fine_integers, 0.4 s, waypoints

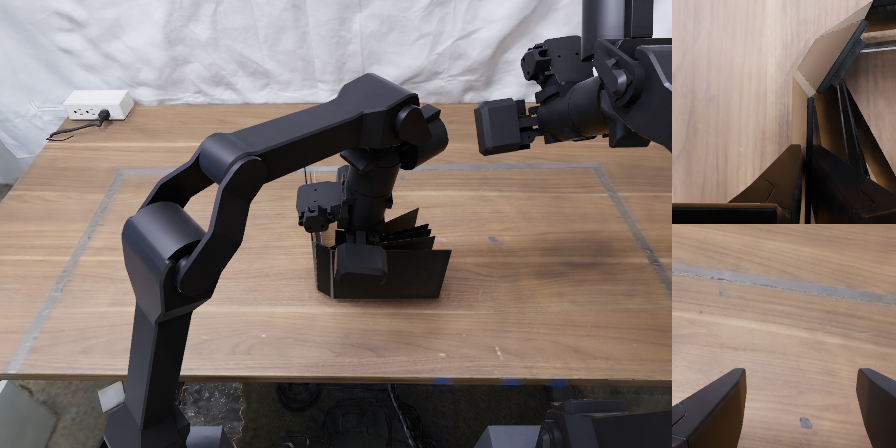R 357 -235 277, 73 6 -68, 14 -99 6, 41. L 264 2 131, 4 16 -99, 100 -1 4, 2. Camera -149 17 628, 69 1 -73, 0 -100 -1
35744,-23474,27691,-28657,-2472,-12607,4139,26438,232,13059,-21623,-21467,-2132,169

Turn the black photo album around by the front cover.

36721,-19284,26122,-28303,-9135,-10718,3990,24760,1094,13426,-23652,-19261,-2287,0
